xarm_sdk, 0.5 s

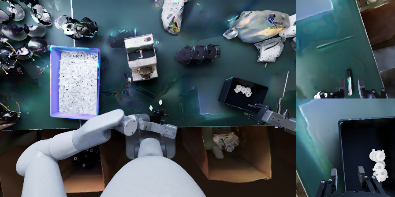R 206 -467 122, 22 37 -90, 94 -31 10, 36. L 169 -63 87, -12 -63 -77, -98 18 1, 22. Camera 329 2 734, -9 1 -100, -2 -100 -1
right.set_servo_cartesian([206.2, -467.1, 122.3, 173.6, -24.9, 74.4])
right.set_gripper_position(427)
left.set_servo_cartesian([168.8, -62.9, 87.4, 179.6, -39.7, -99.9])
left.set_gripper_position(266)

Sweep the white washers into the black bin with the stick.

right.set_servo_cartesian([205.4, -466.5, 122.4, 173.7, -25.0, 74.3])
right.set_gripper_position(435)
left.set_servo_cartesian([170.6, -62.2, 88.2, 179.8, -39.6, -100.0])
left.set_gripper_position(264)
